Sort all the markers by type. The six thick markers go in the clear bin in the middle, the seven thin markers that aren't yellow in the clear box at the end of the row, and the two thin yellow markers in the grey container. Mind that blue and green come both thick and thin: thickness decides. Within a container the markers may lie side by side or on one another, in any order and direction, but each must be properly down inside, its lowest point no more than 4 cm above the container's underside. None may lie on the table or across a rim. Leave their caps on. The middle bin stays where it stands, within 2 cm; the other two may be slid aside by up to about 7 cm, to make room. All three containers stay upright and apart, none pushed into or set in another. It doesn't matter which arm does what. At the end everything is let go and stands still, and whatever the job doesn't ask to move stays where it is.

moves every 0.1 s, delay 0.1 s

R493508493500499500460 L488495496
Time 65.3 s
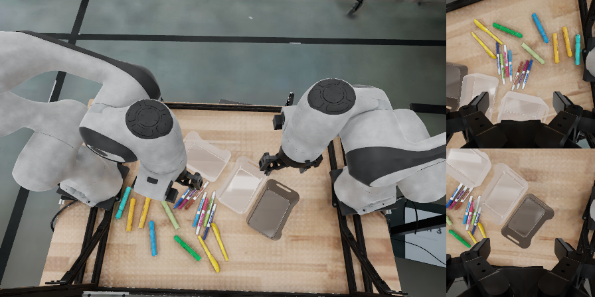C565 R547675313499600499600501509085e665591327 L475678306499600501405499531085e362593339

R485516486500498500460 L476491491
R472537474500495500460 L450489482
R462556463500493499460 L428490474
R455573455500491498460 L412494469
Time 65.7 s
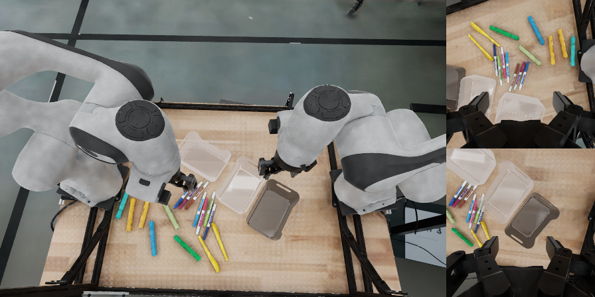C565 R542678310497600499599503512059e660589326 L470675303498600502405498531085e357596340

R453583453500490497469 L405498469499498498500
R452586452500489496477 L403502471498498497500
R450585452500488496486 L404504473498498497500
R447583452500488497495 L411507476497498497500
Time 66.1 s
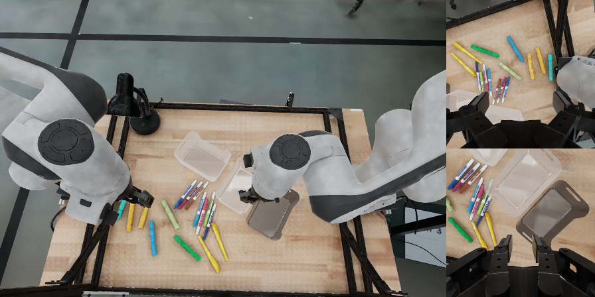C565 R531699298497600500598503521026e636584322 L444672293497600502405496532085e342610350

R445582453500487497500 L417509478498499497500
R445583455500487498500 L437514484498499497500
R445584456501488498500 L455518490498498498500
R453577463501490499500 L475517497
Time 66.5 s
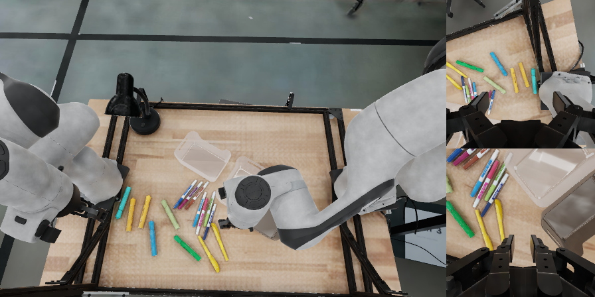C565 R518721285499600499595501532023e607587316 L421673285500600501405499532085e333627362

R461570469501493499500 L487514500
R473556480500496500500 L493510502
R482544489 L494508501
R489533495 L494507500
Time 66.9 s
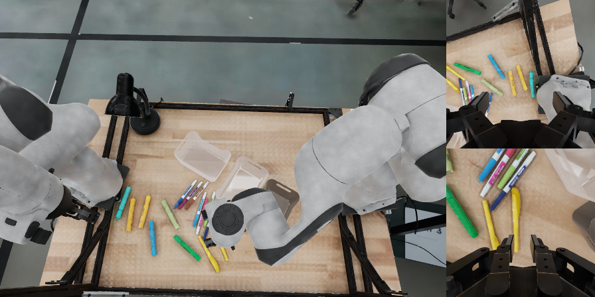C565 R509740277501600499592500539023e586597310 L418675285501600500405501532085e332633365

R492526498 L494506500
R494521499 L495505500
R494518500 L496504501
R495513500 L497502500
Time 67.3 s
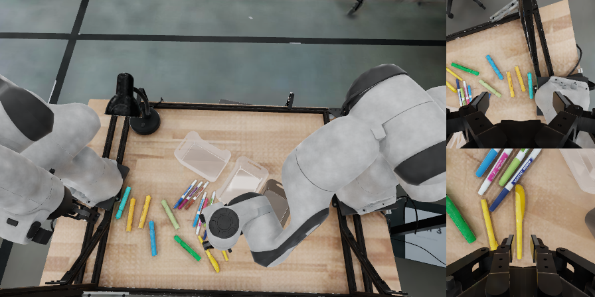C565 R507747276501600499592500539023e580601308 L417676285500600500405500530085e332633365

R495509500
R496507500
R496505500
R496505500
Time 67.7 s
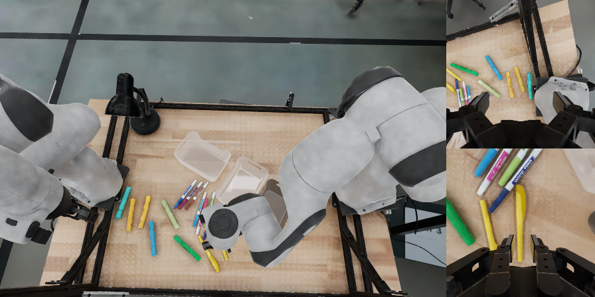C565 R507748276501600499592500539023e579602308 L416677285500600500405500530085e332634366

R497505500
R497505500
R498504500
R499503500
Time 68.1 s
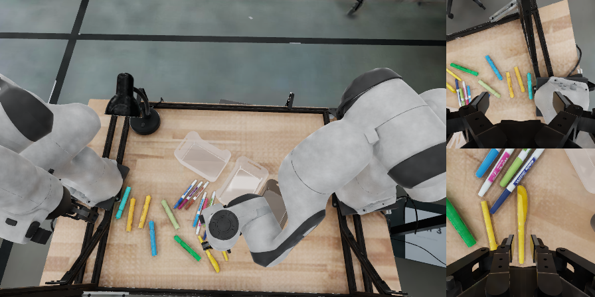C565 R506749276500600500592500539023e578602308 L416677285500600500405500530085e332634366

hold
hold
hold
hold
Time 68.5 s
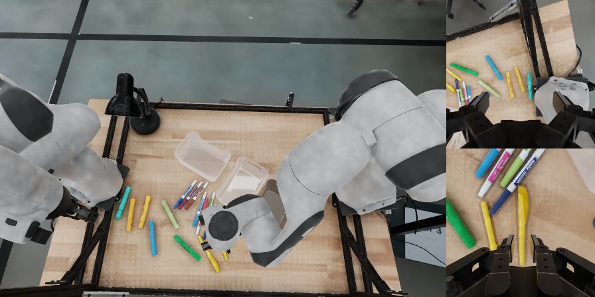C565 R506750276500600500592500539023e577603307 L416677285500600500405500530085e332634366

R500508500
R501517499
R501521499
R500522499
R499518499
R498514499
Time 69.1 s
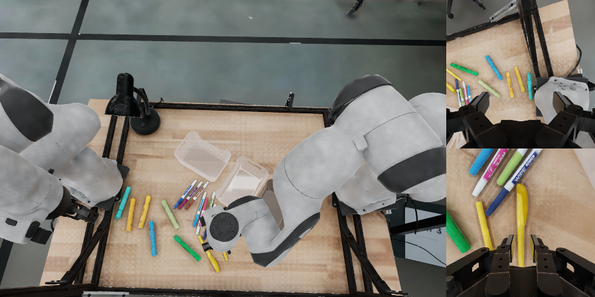C565 R507755276500600500592500539023e575606306 L416677285500600500405500530085e332634366

R498509499
R498506499
R499505499
R499504500
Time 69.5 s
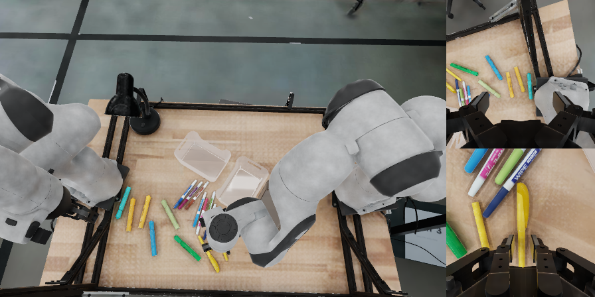C565 R506758275500600500592500539023e573608306 L416677285500600500405500530085e332634366

R500504500
R500505500
R500503500500500500477
R499502500500500500477
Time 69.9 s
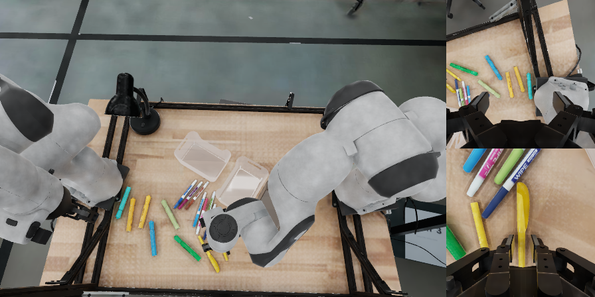C565 R506759275500600500592500539021e573608305 L416677285500600500405500530085e332634366

R499501500500500500481
R499501500500500499490
R500494500500500499491
R500486500500500499491
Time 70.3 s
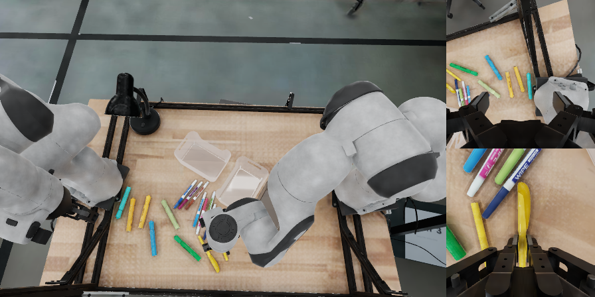C565 R506759275500600500592500539009e573608305 L416677285500600500405500530085e332634366

R501472500500500499491
R502457501
R504460501
R507468501
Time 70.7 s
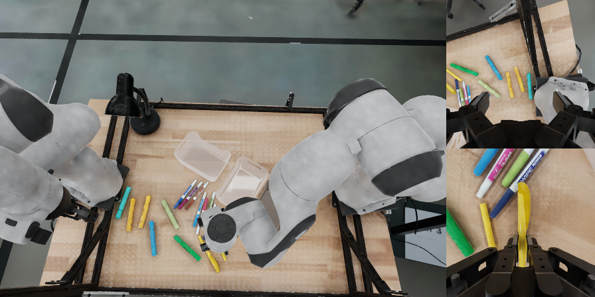C565 R504755275499600500592501539009e574607306 L416676285500600500405500530085e332634366

R510480500
R513490501
R514495501
R514495501
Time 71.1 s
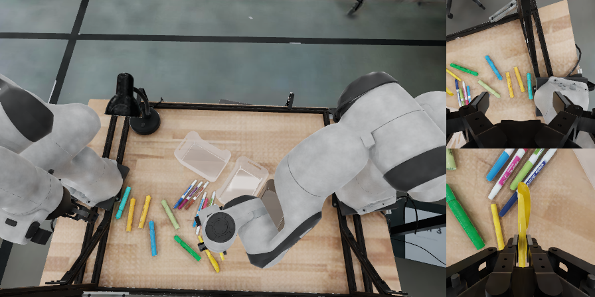C565 R503750275498600501592502539009e577604307 L416676285500600500405500530085e332634366

R511494501
R507493501
R503494501
R501496501
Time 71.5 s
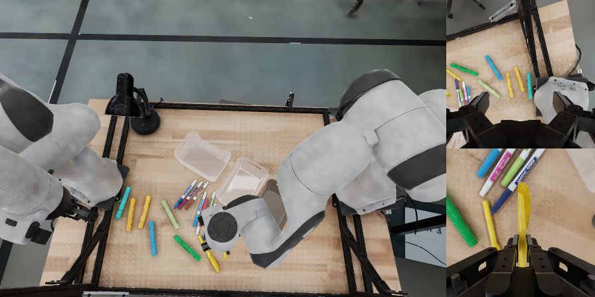C565 R506749275500600500592500539009e578603307 L416676285500600500405500530085e332634366

hold
hold
R499503499
R499503499
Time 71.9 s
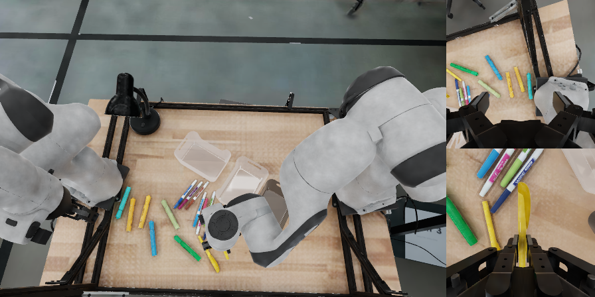C565 R506748276500600500592500539009e579602308 L416676285500600500405500530085e332634366

R499503499
R498503499
R498503499
R498503499
R498503499
R499489500500503500491
R500476500500507501491
R511457506501514501491
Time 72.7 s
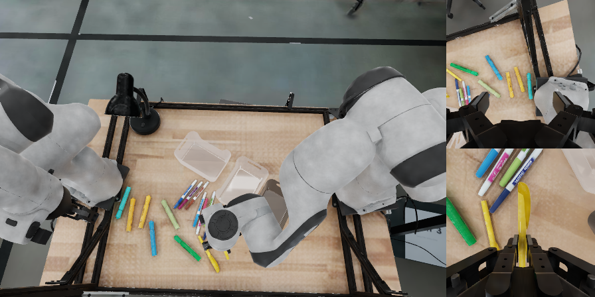C565 R507748276501600499592499538009e580601308 L416676285500600500405500530085e332634366

R523441513501521501491
R546441525501528500491
R565446535501533501491
R579457543502537501491
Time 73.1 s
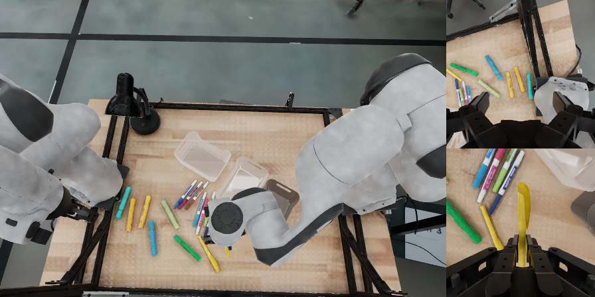C565 R511736278501600499598499520009e590595311 L416676285500600500405500530085e332634366

R586465547502539501491
R588470547501539501491
R586473546501538502491
R574488539500534502491
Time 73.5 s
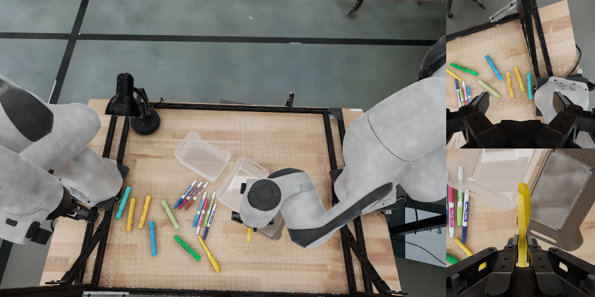C565 R532728290502600500599498485009e610586316 L416676285500600500405500530085e332634366

R563503534500530503491
R543531523500525503491
R526555515500521503491
R513568507500515502491
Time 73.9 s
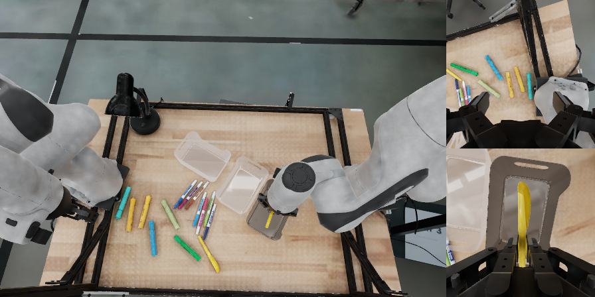C565 R549730299501600500591499458009e623583320 L416676285500600500405500530085e332634366

R505575502500509500491
R500566498501505499491
R497556497500503499491
R493538497500502500514
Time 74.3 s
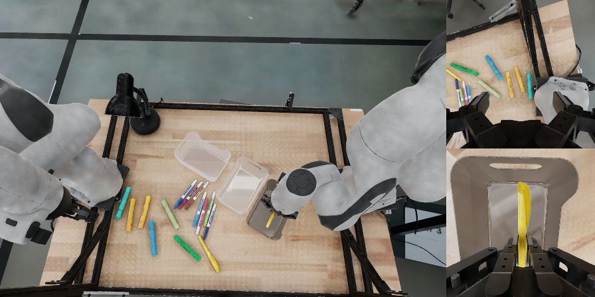C565 R554748301500600500587500451009e604587316 L416676285500600500405500530085e332634366

R491523496500502501512
R491511496500502501512
R492504495
R493501496
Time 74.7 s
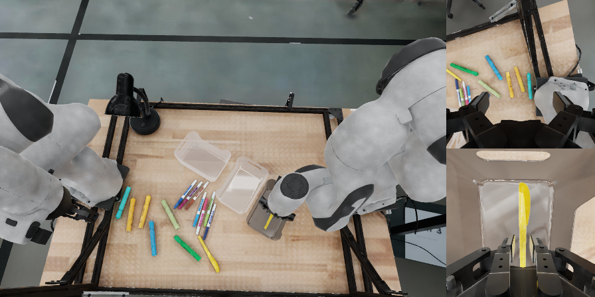C565 R553755301502600500587498450021e592592314 L416676285500600500405500530085e332634366

R495500496
R496501496
R497501497
R498501498
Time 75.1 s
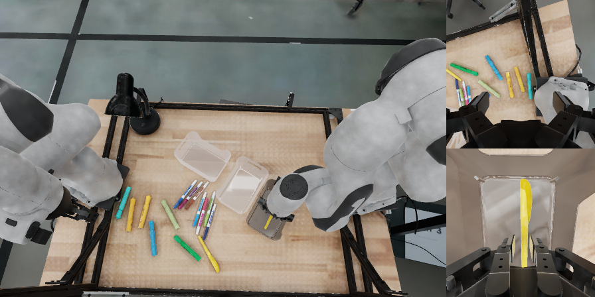C565 R552755301501600500586499450021e592592314 L416676285500600500405500530085e332634366

hold
hold
hold
hold
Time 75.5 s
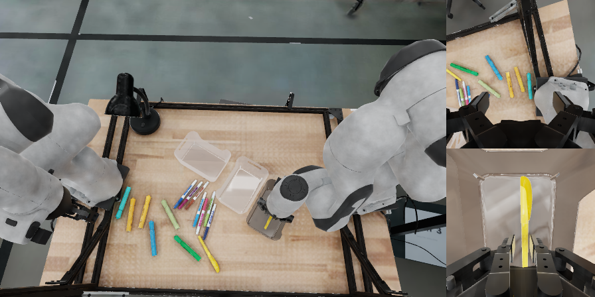C565 R552755300500600500586500449021e592592314 L416676285500600500405500530085e332634366

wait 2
R500486500
R500473500
R496451498500499500500
R493431497
R477427490501490500500
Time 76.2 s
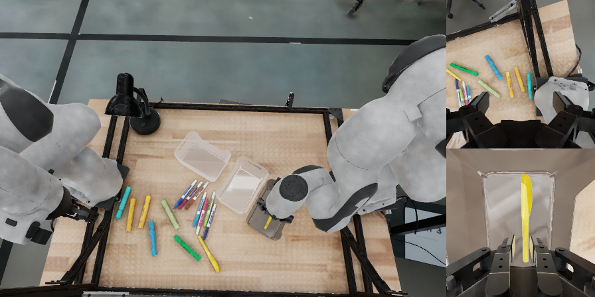C565 R551751299501600500586499449021e597590315 L416676285500600500405500530085e332634366

R464429484500481501500
R449447475500470501500
R440466468500463499500
R434487462500457497500
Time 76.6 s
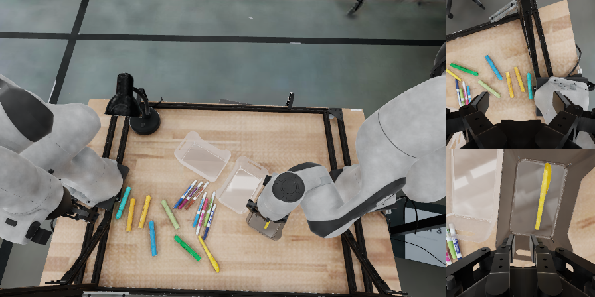C565 R538732294497600500594503465021e612585317 L416676285500600500405500530085e332634366

R429502458501453496500
R426515456501452495500
R424523456501452495500
R425531457500456495500
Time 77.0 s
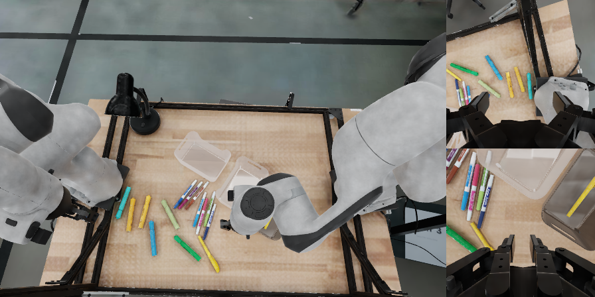C565 R518728283496600501600504509021e600589314 L416676285500600500405500530085e332634366

R427535458500459496500
R444540468500469496500
R461543477500478496500
R479539486500487496500
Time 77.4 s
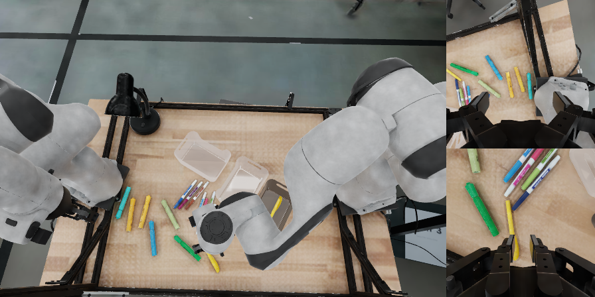C565 R498738272497600500590502544021e581600310 L416676285500600500405500530085e332634366

R490533492500492497500e476524491
R494523495499495498500
R495517496499496500500
R495511497499497500500
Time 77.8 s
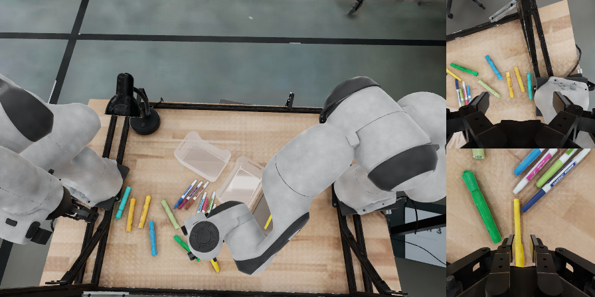C565 R496750270500600501587499550021e572608308 L416676285500600500405500530085e332634366

R496508498
R496503498
R496499498
R496497498
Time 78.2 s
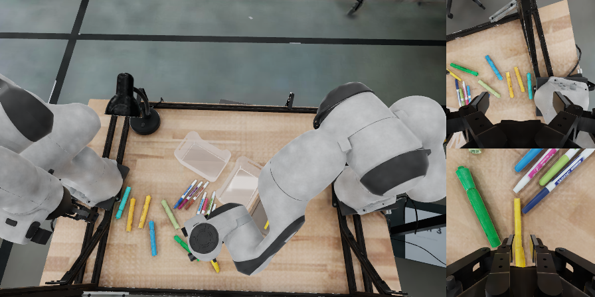C565 R496754270501600501587499550021e570611307 L416676285500600500405500530085e332634366

R496495499
R497495499
R498496499
R499497499
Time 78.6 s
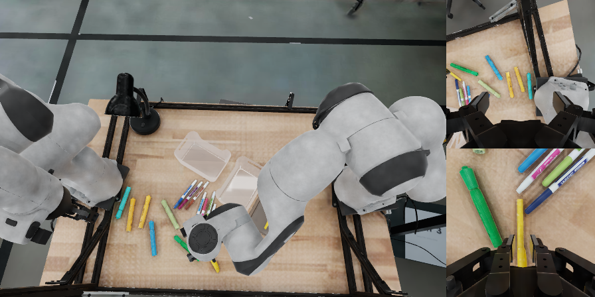C565 R495753270500600501586500551021e570611307 L416676285500600500405500530085e332634366

R501497500
R502498500
R502498500
R502498500
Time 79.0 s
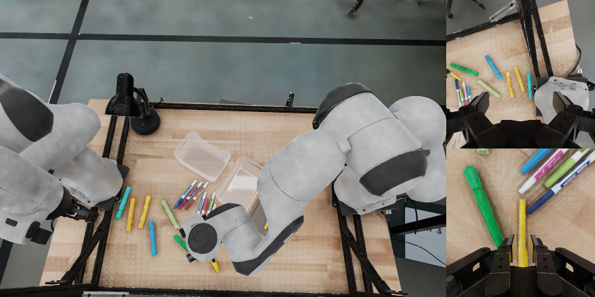C565 R494753269500600501585500552021e570611307 L416676285500600500405500530085e332634366

R502498500
R502498501
R502498501
R502498501
